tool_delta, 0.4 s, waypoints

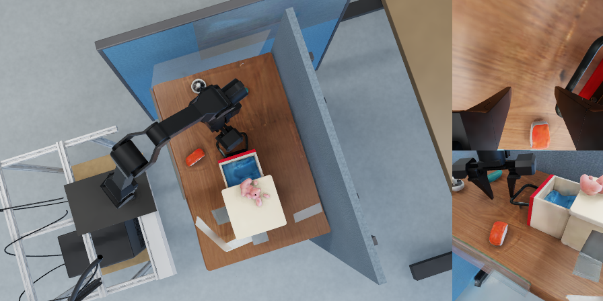R -24 1256 169, 7 98 -19, 63 -19 -75, 50. Camera 1290, 0 100 8, 100 0 0

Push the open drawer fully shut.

R491523505499500500499
